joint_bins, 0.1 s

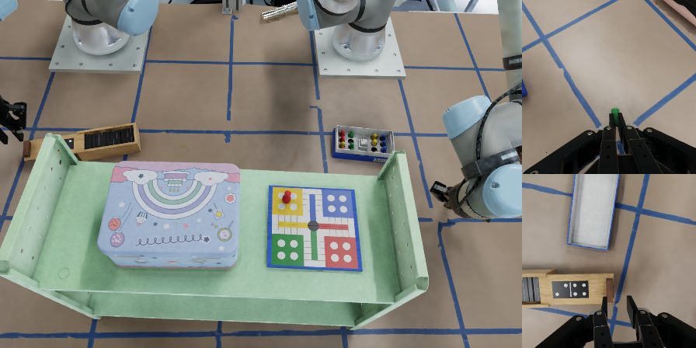R joints 57 -93 131 -129 -90 -46, 398 -470 89, 0 1 -100, 21 -98 0, 30. L joints -71 -119 -98 -68 109 -131, 528 504 40, -36 22 -91, 55 83 -2, 8. Camera 889 38 807, -49 5 -87, 1 100 5

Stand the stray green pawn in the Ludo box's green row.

128 128 128 128 128 128 86 144 135 111 150 98 142 1
